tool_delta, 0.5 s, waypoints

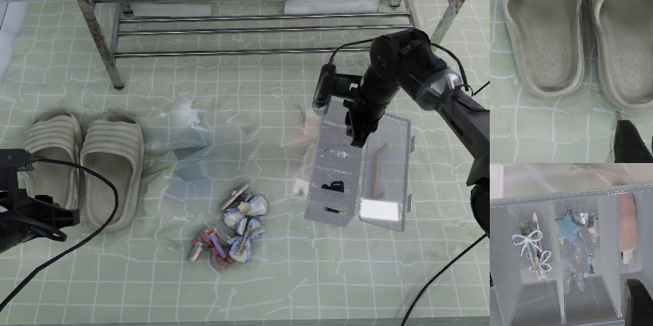R 200 681 418, -3 100 9, 29 -7 95, 13. L -288 594 226, -1 86 50, 100 -1 2, 20. Camera 761, 0 89 45, 100 0 0

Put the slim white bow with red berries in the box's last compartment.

R595411488503502574504 L500500500500500500499
